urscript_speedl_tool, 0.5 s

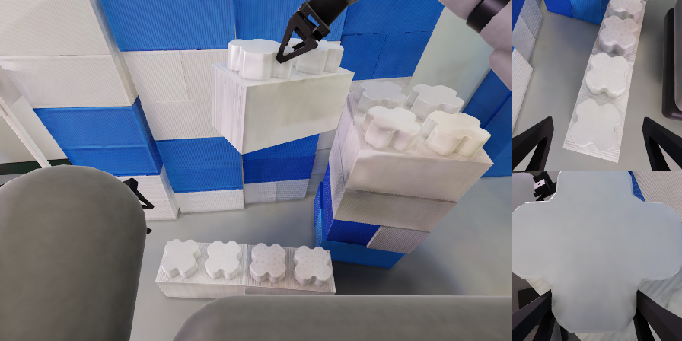R 58 203 530, -63 77 1, 21 16 96, 59. L -291 581 383, 74 66 14, 19 0 -98, 75. Base. Camera 1019, 0 72 70, 100 0 0

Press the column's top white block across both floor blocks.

speedl(in_tool([-0.041, -0.013, 0.088, -0.12, 0.04, 0.00]), a=5) # right
rq_move(202) # right
speedl(in_tool([0.000, 0.000, 0.000, 0.00, 0.00, 0.00]), a=5) # left
rq_move(39) # left
set_base([0.000, 0.000, 0.000])
